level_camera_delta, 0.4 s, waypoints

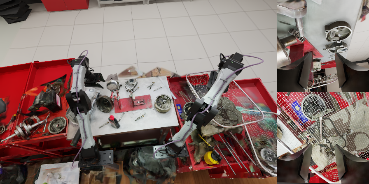R 422 735 441, 17 96 24, 92 -7 -38, 49. L -284 863 584, 24 97 7, 12 -10 99, 50. Camera 974, -2 86 51, 100 3 0

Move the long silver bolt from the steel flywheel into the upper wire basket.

R499514497493501505501 L500500500500500500501
